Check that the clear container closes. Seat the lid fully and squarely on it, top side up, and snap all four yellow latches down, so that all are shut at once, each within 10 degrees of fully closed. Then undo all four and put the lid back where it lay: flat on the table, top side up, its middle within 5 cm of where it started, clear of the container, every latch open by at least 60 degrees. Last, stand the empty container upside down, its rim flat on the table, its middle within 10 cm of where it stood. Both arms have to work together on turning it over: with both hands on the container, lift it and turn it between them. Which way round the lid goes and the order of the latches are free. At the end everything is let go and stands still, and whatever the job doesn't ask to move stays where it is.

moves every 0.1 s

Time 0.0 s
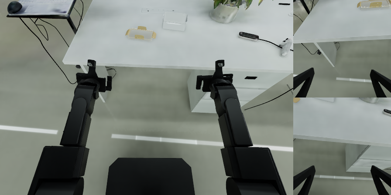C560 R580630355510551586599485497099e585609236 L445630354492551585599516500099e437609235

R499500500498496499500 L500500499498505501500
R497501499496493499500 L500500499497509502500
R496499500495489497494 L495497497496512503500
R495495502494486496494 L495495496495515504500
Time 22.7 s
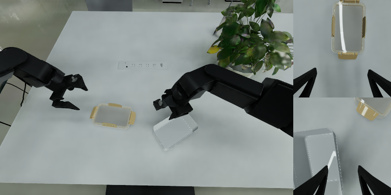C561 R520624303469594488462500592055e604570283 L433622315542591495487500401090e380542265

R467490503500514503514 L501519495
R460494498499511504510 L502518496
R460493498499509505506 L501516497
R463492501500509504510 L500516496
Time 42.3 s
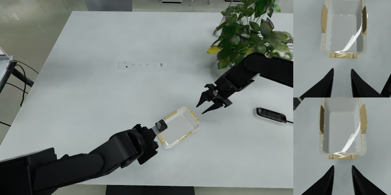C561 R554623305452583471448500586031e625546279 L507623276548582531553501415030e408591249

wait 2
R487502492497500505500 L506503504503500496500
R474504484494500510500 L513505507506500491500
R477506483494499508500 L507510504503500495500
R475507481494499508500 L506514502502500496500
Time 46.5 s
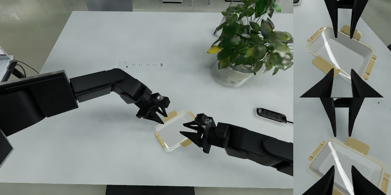C561 R534621285431561540551501586030e635563242 L519621294567564461451499413029e420565292

R503494494500518500500 L514495518503519501500
R502494494500517501500 L514494516503518501500
R495493494501509503500 L510494512503511500500
R496494496501509502500 L511493509502510500500
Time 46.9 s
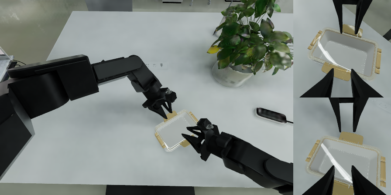C561 R536621283442562554568500573030e633568235 L522622298556565449433499425029e434561301

R502495501502512500500 L509494505501513499500
R498496496500511502500 L512494509502513500500
R496495497500505502500 L511491506503508499500
R499496500501506501500 L508493504503508500500
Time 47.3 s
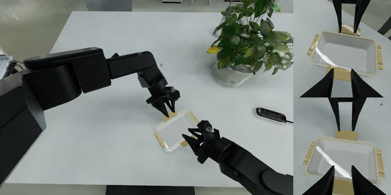C561 R537622282450562561578500563030e630573231 L525622299549565442424499435029e443557305

R502497501502510500500 L506495502501512499500e526473515
R498499497501511501500 L508496506502513500500e534467518
R497498497500508502500 L507495506505512502500
R498497499500503501500 L505495503503506500500
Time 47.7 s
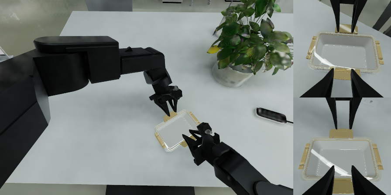C561 R537623282458562567585500553030e627578227 L526623300541566437417498445029e451550309

R500495502 L501496501502503500500
R500494503 L501495501
R500494504 L501494501
R500494503 L502493500
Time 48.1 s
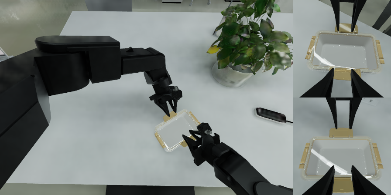C561 R537623281459562567585500553030e627578227 L526623301540566437416498445029e452550309

R500495503 L502494501
R500497502 L502495500
R501498502 L501497498
R501499502 L502498497
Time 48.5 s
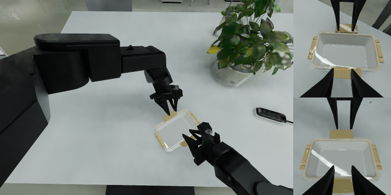C561 R537622282459561567585500553030e627578227 L526622301540567437416499446029e452549310

L501499499
hold
hold
R504503490 L498502497
R506506482 L496504494500501500500
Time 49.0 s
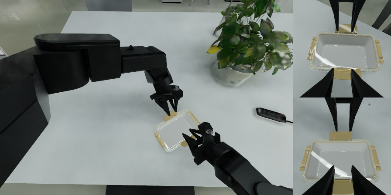C561 R537621281458560569585500552030e627578226 L527622300539567437415500447029e452549310

R504507480 L496504493
R506509485 L495507498
R506509490 L493511502
R506512488 L492512504e504497501
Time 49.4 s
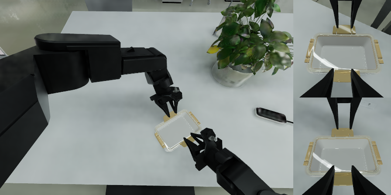C561 R538622278458558569586500552030e627577223 L526623299539566436414501449029e452549310

R507514487 L492512507e504496502
R508515488497499498500 L491509509
R508516488496500497500 L495506510501498502500
R507514489497500497500 L496505507
